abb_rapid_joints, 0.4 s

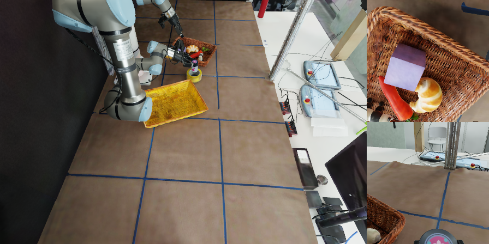R joints 8 -60 96 -57 39 59, 425 -28 135, 84 20 -50, 23 -97 0, 49. L joints -12 -97 -133 -86 -69 -271, 327 271 159, 47 8 -88, -15 99 1, 87. Camera 425 -1136 1004, -4 57 -82, 100 6 -1
T_ROB_R: MoveAbsJ [7.9,-59.7,96.3,-56.5,39.1,59.1], vmax, fine, tool0;
T_ROB_R: g_MoveTo 49.2;
T_ROB_L: MoveAbsJ [-11.9,-96.6,-132.5,-85.8,-69.2,-271.0], vmax, fine, tool0;
T_ROB_L: g_MoveTo 87.1;

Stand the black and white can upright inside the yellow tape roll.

T_ROB_R: MoveAbsJ [7.6,-58.5,87.9,-49.5,38.8,59.3], vmax, fine, tool0;
T_ROB_R: g_MoveTo 8.6;
T_ROB_L: g_MoveTo 87.4;
